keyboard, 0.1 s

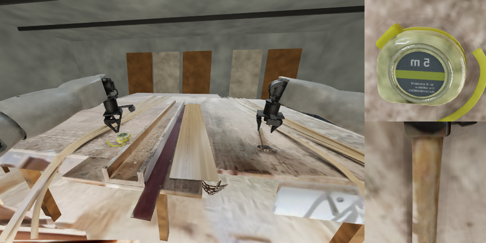R 422 255 573, 6 99 14, -90 -1 43, 54. L -339 246 595, 3 99 12, 31 10 -95, 89. Base. Camera 341, 0 35 94, 100 0 0

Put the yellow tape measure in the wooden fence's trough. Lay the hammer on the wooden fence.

R> d3 f5 w5 L> a1 f1 w4 k1 l1
